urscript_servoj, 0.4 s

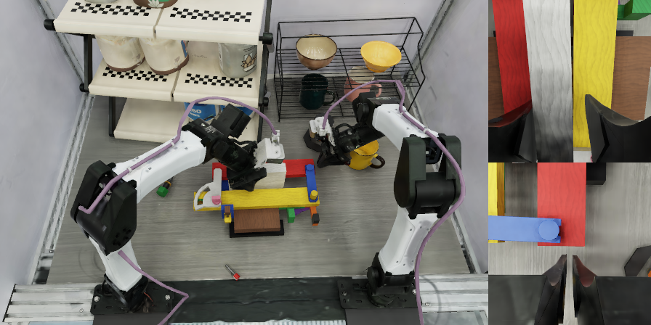R joints 1 108 79 -62 -47 -91, 341 -193 92, -2 74 -67, 100 2 0, 6. L joints -40 100 79 -42 27 42, 272 2 128, 1 -62 -79, -100 -2 0, 44. Camera -193 21 953, 53 0 -85, -2 -100 -1
servoj([0.0174, 1.8828, 1.3767, -1.0820, -0.8236, -1.5796]) # right
rq_move(241) # right
servoj([-0.7026, 1.7471, 1.3830, -0.7253, 0.4785, 0.7383]) # left
rq_move(145) # left

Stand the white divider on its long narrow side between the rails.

rq_move(242) # right
servoj([-0.7005, 1.7459, 1.4078, -0.7242, 0.4675, 0.7255]) # left
rq_move(144) # left
